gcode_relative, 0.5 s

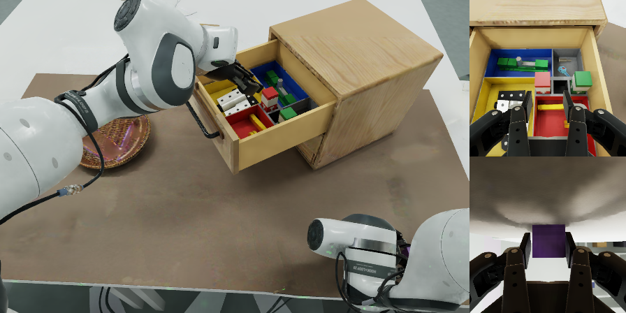R 286 -464 20, 7 -87 -50, 100 7 1, 40. L 575 -20 347, 36 -60 -72, -86 -51 -1, 44. Camera -2 -3 862, 57 3 -82, 5 -100 0

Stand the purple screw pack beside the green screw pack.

T1 G91 G1 X0.1 Y-0.1 Z1.8 A0.0 B-0.1 C0.3 S21.0
T2 G91 G1 X0.0 Y0.0 Z0.0 A0.0 B0.0 C0.0 S44.5
